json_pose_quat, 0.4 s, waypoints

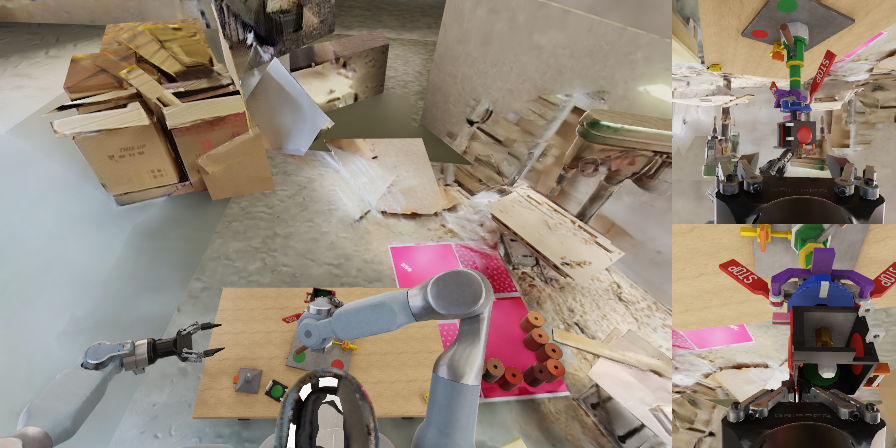R 510 -19 696, 70 -15 -70, 19 98 -2, 4. L 375 317 700, 32 -92 -23, 94 33 3, 74. Camera -59 1 1676, 68 -3 -74, -1 -100 2
{"right": {"position": [0.510, -0.019, 0.696], "rotation": [0.384, 0.084, 0.918, -0.044], "gripper": 0.004}, "left": {"position": [0.375, 0.317, 0.700], "rotation": [0.512, 0.461, 0.634, -0.352], "gripper": 0.074}}

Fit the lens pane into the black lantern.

{"right": {"rotation": [0.386, 0.084, 0.918, -0.045], "gripper": 0.016}, "left": {"position": [0.375, 0.318, 0.700], "rotation": [0.511, 0.461, 0.634, -0.353]}}
